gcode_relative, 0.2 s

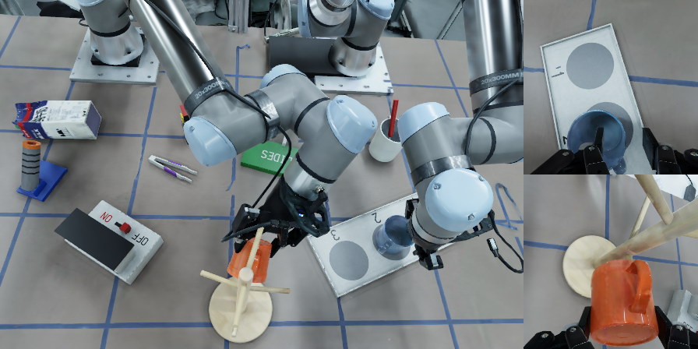R 679 39 149, 34 -40 -85, 1 -90 44, 67. L 643 387 102, -14 29 -95, 99 12 -11, 44. Camera 881 -1 772, -51 8 -86, 2 100 8

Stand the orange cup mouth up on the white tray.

T1 G91 G1 X-9.8 Y2.4 Z6.3 A0.0 B0.0 C0.0 S26.4
T2 G91 G1 X0.0 Y0.0 Z0.0 A0.0 B0.0 C0.0 S44.2
